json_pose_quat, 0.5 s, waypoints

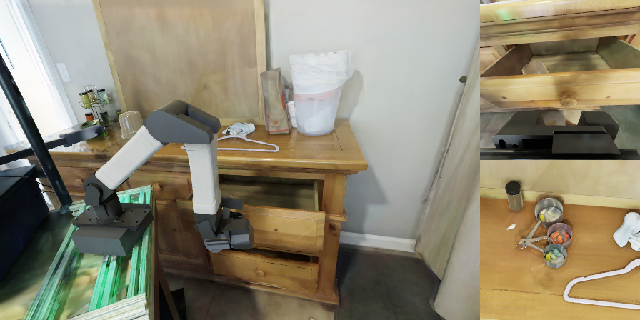R 135 -292 -177, 88 -6 -47, -10 -99 -7, 21. Camera -425 -466 385, 88 20 -44, 17 -98 -10
{"arm": {"position": [0.135, -0.292, -0.177], "rotation": [0.004, -0.854, 0.062, -0.517], "gripper": 0.021}}

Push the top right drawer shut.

{"arm": {"position": [0.146, -0.311, -0.184], "rotation": [-0.025, -0.841, 0.041, -0.538]}}
